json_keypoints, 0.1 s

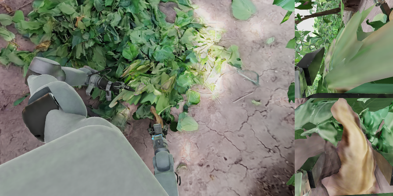R 257 101 105, 39 61 -69, 89 -44 12, 72. L 233 284 244, 53 -85 -2, -24 -13 -96, 81. Camera 123 20 1287, 15 19 -97, 79 -61 0
{"right": {"points": [209.6, 28.2, 187.7, 216.1, 121.2, 99.3, 297.6, 80.4, 110.0]}, "left": {"points": [168.8, 385.5, 247.1, 220.5, 277.7, 195.5, 245.0, 290.4, 293.0]}}

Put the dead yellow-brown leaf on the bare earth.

{"right": {"points": [209.1, 11.3, 210.0, 218.8, 102.4, 121.8, 293.7, 64.9, 131.7]}, "left": {"points": [168.6, 385.5, 246.6, 220.5, 277.6, 195.6, 244.7, 290.4, 292.5]}}
